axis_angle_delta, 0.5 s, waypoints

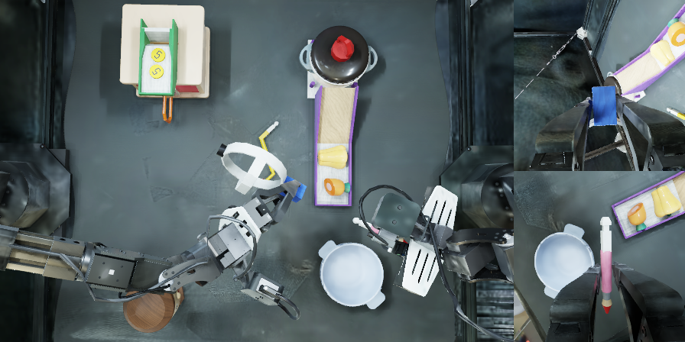R -58 -206 182, 6 40 -91, 91 -40 -12, 9. L 9 -53 226, 50 -78 -38, -28 27 -92, 22. Camera -3 1 854, 6 -1 -100, 0 -100 1

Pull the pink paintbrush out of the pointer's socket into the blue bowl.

right position: -7.9 1.8 -6.4; rotation: -0.24 -0.17 0.96 35.9; gripper: 0.0
left position: -0.7 9.3 1.9; rotation: 0.25 -0.47 -0.84 1.2; gripper: 0.0
